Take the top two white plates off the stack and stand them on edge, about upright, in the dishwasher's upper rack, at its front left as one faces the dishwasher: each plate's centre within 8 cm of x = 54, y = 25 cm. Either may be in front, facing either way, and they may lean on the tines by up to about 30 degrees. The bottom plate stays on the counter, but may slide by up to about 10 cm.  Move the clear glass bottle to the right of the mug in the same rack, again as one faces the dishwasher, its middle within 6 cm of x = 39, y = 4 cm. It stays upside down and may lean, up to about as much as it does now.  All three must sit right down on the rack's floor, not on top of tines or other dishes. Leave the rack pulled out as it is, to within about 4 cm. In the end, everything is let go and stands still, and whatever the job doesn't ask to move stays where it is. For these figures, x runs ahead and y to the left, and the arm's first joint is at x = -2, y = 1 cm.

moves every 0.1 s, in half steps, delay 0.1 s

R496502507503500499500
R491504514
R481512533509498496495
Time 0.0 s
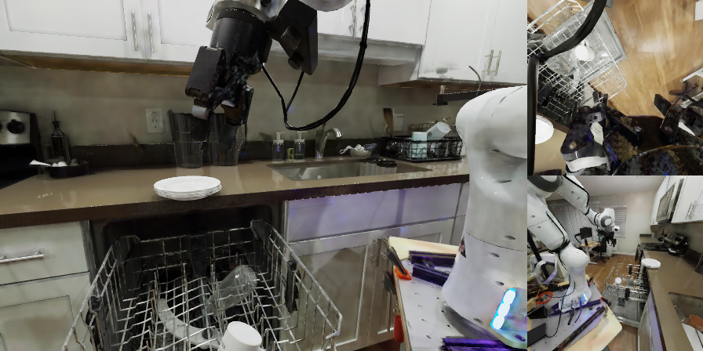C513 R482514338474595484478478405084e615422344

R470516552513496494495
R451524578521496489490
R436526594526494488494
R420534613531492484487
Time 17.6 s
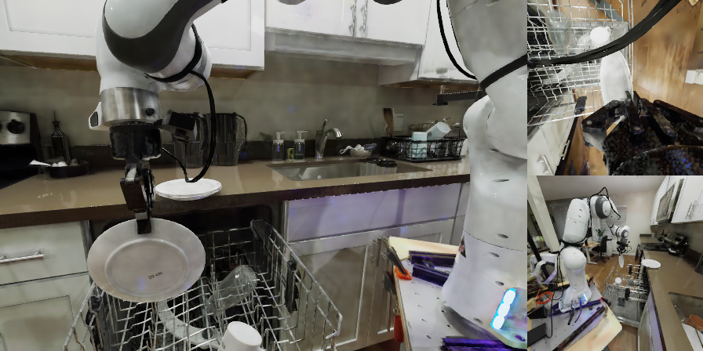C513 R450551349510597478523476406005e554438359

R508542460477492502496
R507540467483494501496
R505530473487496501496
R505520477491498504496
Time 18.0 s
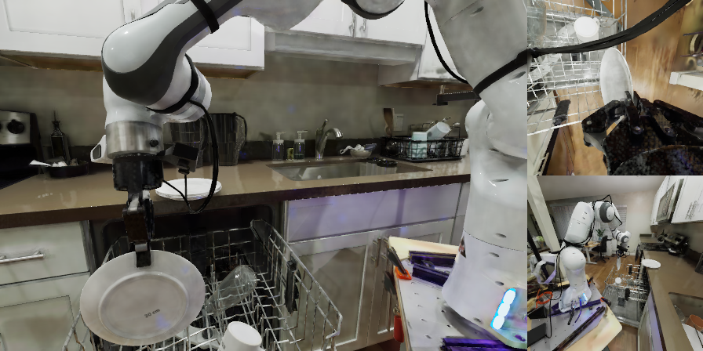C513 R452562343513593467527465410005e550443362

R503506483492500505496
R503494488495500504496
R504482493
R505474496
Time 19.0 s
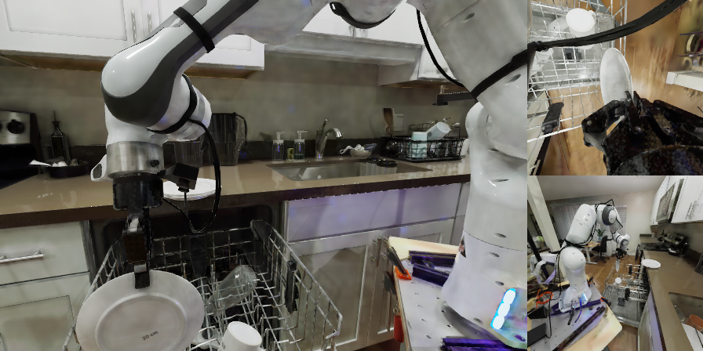C513 R451568340513592463527461412005e547445363

R507474500
R509482501
R512488500
R512492500
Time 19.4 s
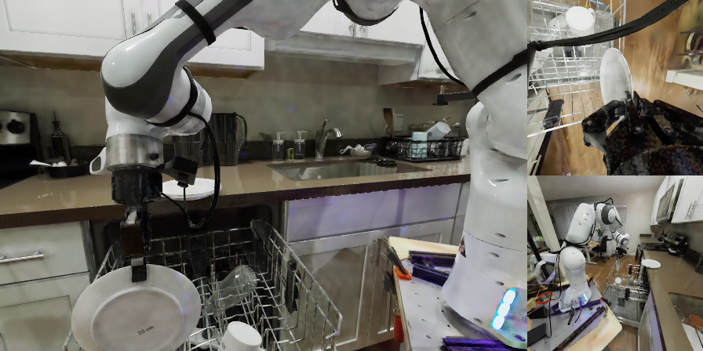C513 R451565341511592463528462412005e548444363

R512494500
R512494500
R512494500
R510492499
R507492500
R507494500
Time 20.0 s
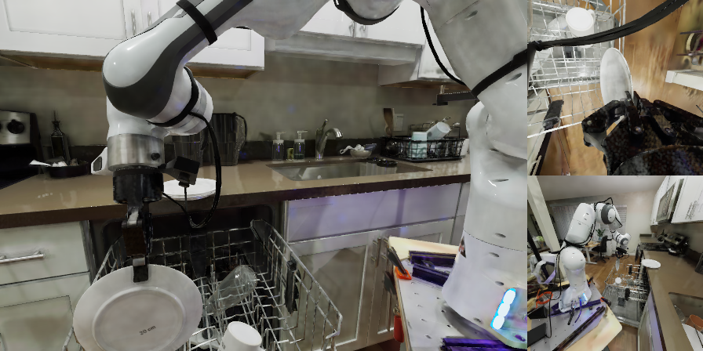C513 R451565340511592463528462412005e548444363

R507494500
R507494500
R507494500
R507494500
R507494500
R504496500
R504498500
hold
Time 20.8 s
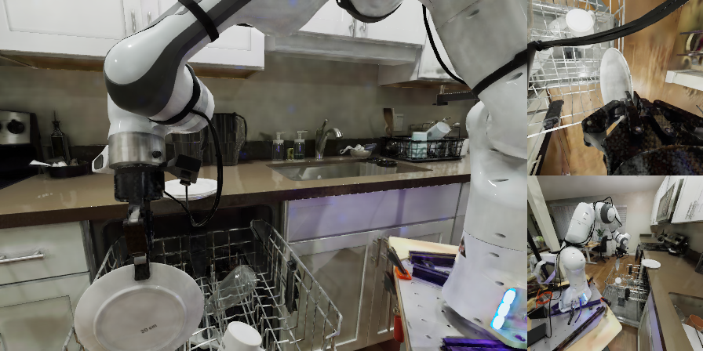C513 R452564340511592463528462412005e549443362

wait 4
R499506502
R499512502
R501526503498498499496
R501540506
R499558506498496499496
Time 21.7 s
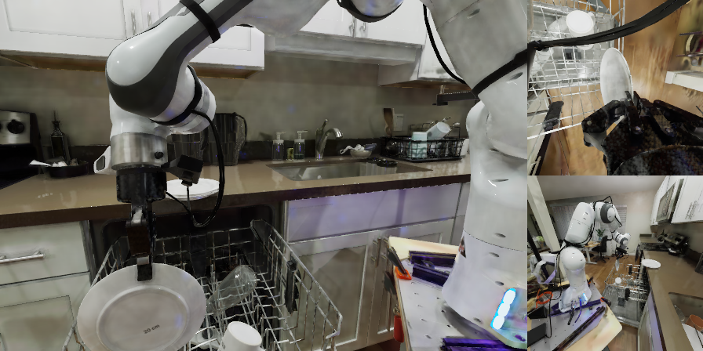C513 R453566341512592463528461412005e549444363

R496572507
R491578511
R487578513
R484572518
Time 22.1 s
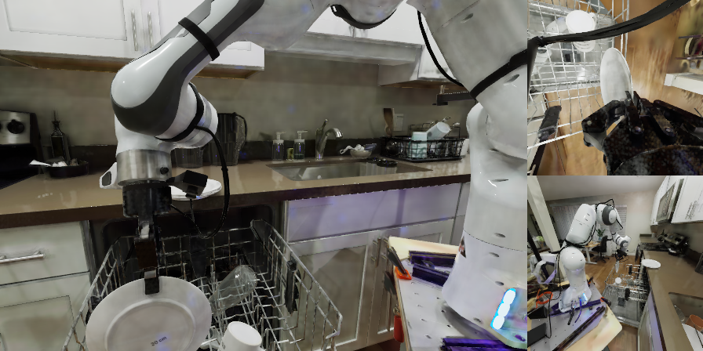C513 R455573341514592463529460413005e547446364

R482564522501498503496
R479560522
R476560520
R473564516
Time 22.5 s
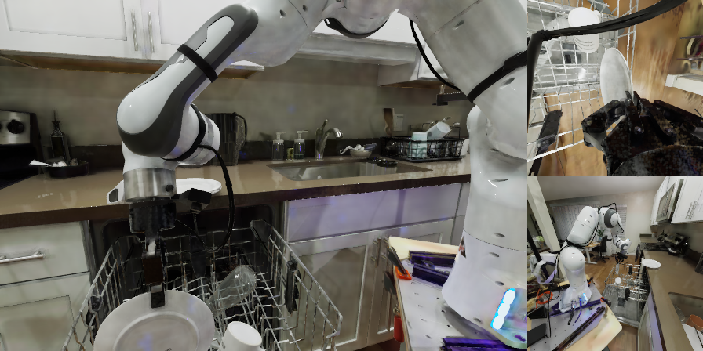C513 R455580344514591462529460413005e544449366

R474568512
R473572509
R476574508
R475574506
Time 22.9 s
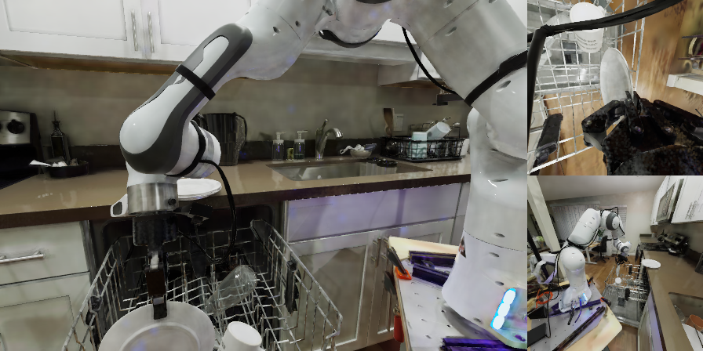C513 R455588345514591461529459414005e541453367

R476570504
R477564502
R478558501
R478546501506498501496
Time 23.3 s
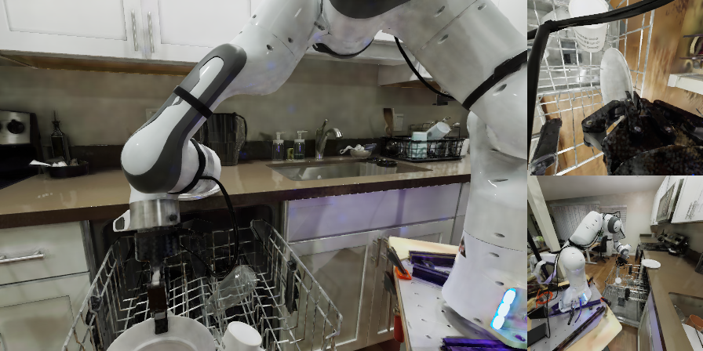C513 R455596345513591461529458414005e538458368

R478538501506498501496
R480530502506498501496
R480526502506496501496
R482524503506496501496
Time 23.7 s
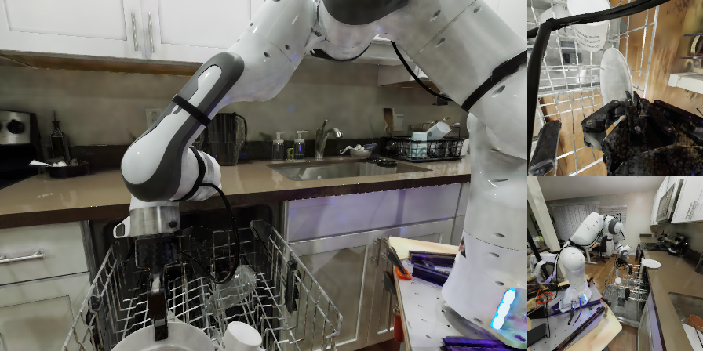C513 R455598345513591461529458414005e537459368

R482524503506496501496
R482524503506496501496
R483524504506498501496
R483524504506498501496
R485522505506498501496
R487518506506498499496
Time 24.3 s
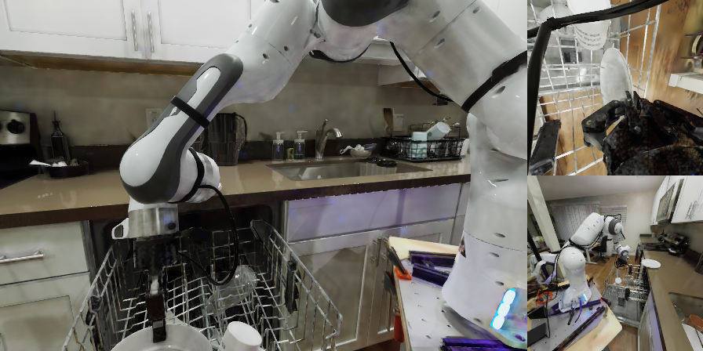C513 R454598344513591461529459414005e536460368

R489516507506498499496
R490514505506498499496
R492514505506498499496
R492514505506498499496
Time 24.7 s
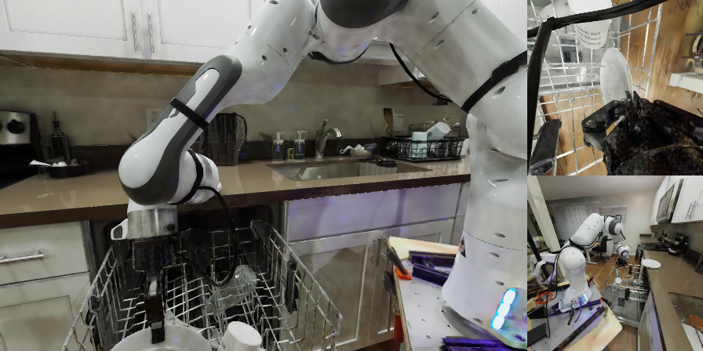C513 R453599344512591461529459414005e536460368

R492514505506498499496
R492514505506498499496
R491514506506498499496
R493514507506498499496
R492514505
R495512504
R495510504
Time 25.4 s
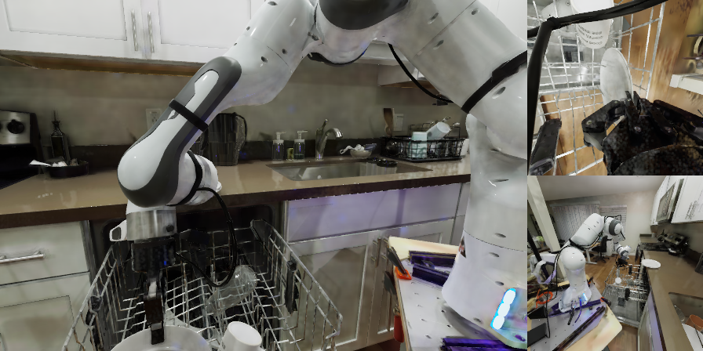C513 R453599345513592462530460414005e535461368

R495508504
R495508504
R496508502
R497508501
R497506501
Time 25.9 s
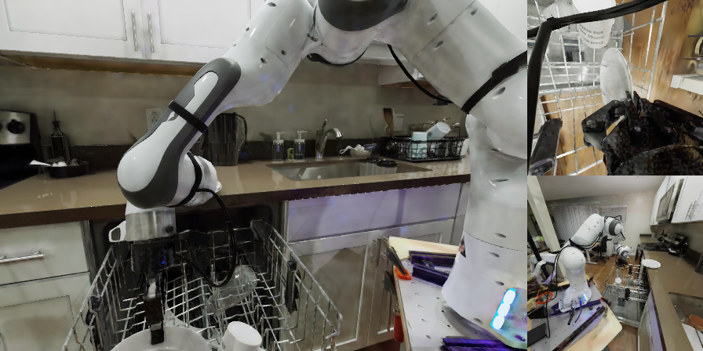C513 R453600345513592463531460413005e535461368

R499504502
hold
hold
hold
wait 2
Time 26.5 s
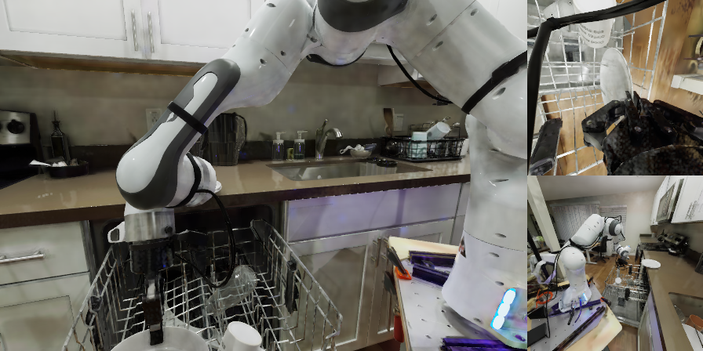C513 R452600345513592463530461413005e535462367

hold
hold
hold
hold
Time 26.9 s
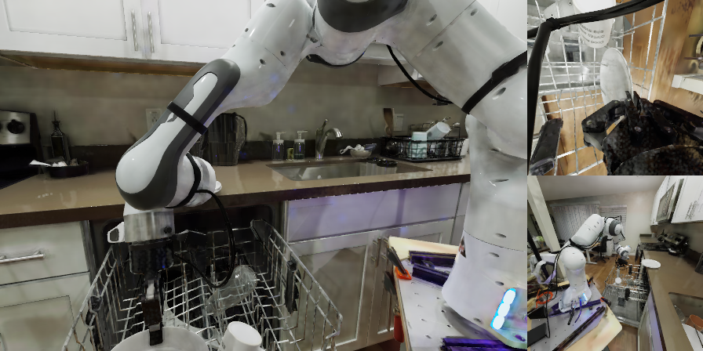C513 R452600345513592463530461413005e535462367

R502502501500500500521
R502502501500500500521
R503502499500500500518
R503502499500500500509
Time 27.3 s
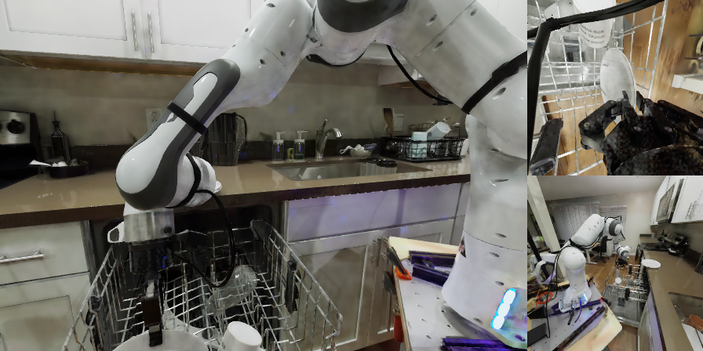C513 R452600345513592463530461413021e535462367

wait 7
R502496501
R502492501
R500476504
R500462507
R498436518503500499500
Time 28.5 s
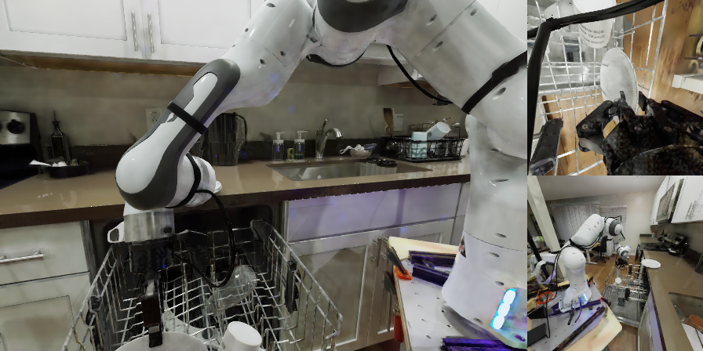C513 R452600345513592463530461413026e535461367

R499412528504500500500
R500388545512500503500
R503374556517502503500
R509364572526502504500
